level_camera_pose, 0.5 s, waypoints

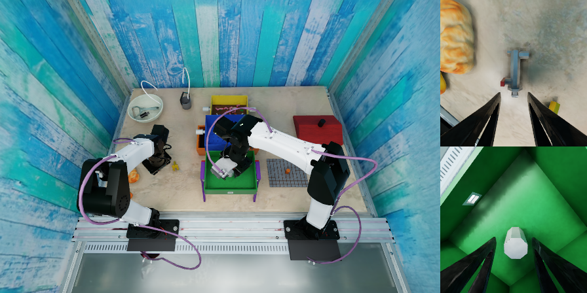R 26 715 299, -18 97 -18, -70 0 71, 51. L -294 816 361, -24 97 7, 68 12 73, 42. Camera 852, -2 87 49, 100 2 0
R507679325482597482430500571051 L426704340476597507568512573042

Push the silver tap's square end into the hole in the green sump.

R508671327482597483430499571052 L426708341476597510569510572041
